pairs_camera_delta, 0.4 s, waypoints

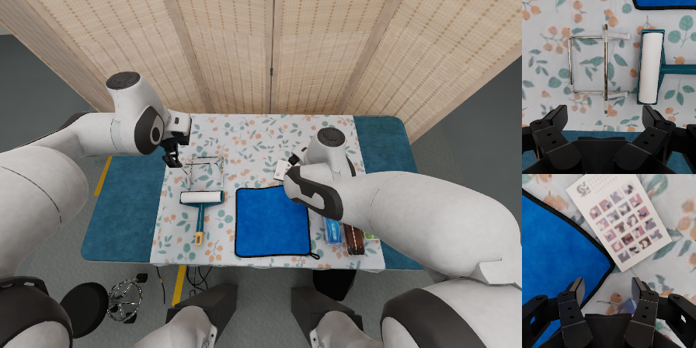R 179 33 822, 1 39 92, 75 -61 25, 55. L -286 -71 739, 2 39 92, 3 92 -39, 85. Camera 863, -2 -39 -92

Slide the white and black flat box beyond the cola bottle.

R: position x=-65 y=-65 z=+33 rotation rx=-0.6 ry=-10.7 rz=-26.2 grip=+7 | L: position x=+0 y=+0 z=+0 grip=+1
